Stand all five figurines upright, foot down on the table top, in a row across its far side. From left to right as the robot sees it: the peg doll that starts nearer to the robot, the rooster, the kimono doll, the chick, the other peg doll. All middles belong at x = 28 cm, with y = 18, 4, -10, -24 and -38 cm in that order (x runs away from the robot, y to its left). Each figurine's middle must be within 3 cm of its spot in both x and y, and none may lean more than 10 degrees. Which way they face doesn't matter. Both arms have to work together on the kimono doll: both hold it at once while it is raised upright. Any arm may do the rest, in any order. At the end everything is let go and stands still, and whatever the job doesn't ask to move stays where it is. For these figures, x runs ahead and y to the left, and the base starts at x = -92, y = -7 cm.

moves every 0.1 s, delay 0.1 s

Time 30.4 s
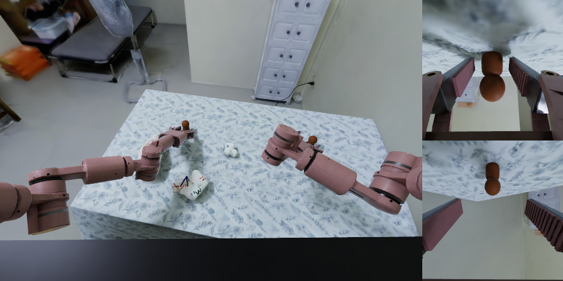C551 R600660378565548558434499575081e601611297 L471679406519558579403500523050e409608300 E500552

hold
L498496497500500500532
L498492493500500500532
L497482485500500500521
L494472479500500500505
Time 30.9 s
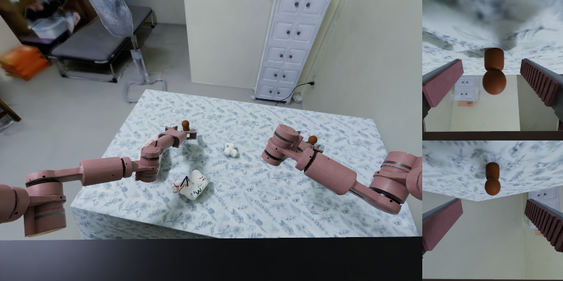C551 R600660378565548558434499575081e601611297 L471674403519558579403500523081e405610299 E500552

L494465478
L495459480e484508490
L497469488e494507491
L498482494
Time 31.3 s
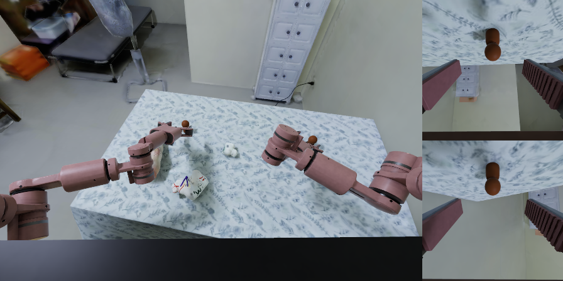C551 R600660378565548558434499575081e601611297 L469659395519558579403500523081e398612296 E500552

L500491497
L500498499
hold
hold
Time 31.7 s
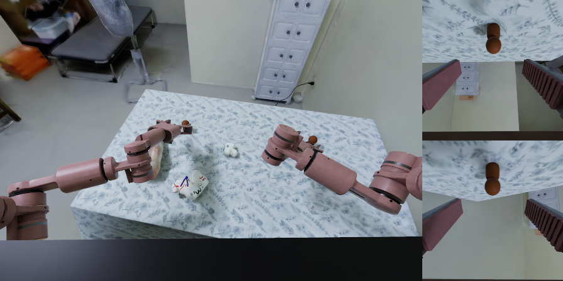C551 R600660378565548558434499575081e601611297 L469657394519558579403500523081e397613295 E500552

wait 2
L500500498498499497500
L500499495495498494500
L499498487491494488500
L498498480487491482500e495508488
L497499473483490479500
